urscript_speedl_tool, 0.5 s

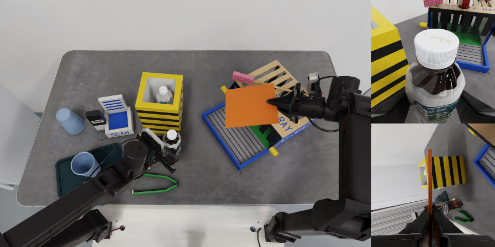R 250 573 343, -84 38 40, 33 93 -17, 4. L -48 712 263, 61 49 62, 71 -1 -70, 54. Camera 893, 0 90 43, 100 0 0

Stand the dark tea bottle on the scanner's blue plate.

speedl(in_tool([0.000, 0.000, 0.000, 0.00, 0.00, 0.00]), a=5) # right
rq_move(255) # right
speedl(in_tool([0.002, 0.000, 0.001, 0.01, 0.01, 0.01]), a=5) # left
rq_move(215) # left
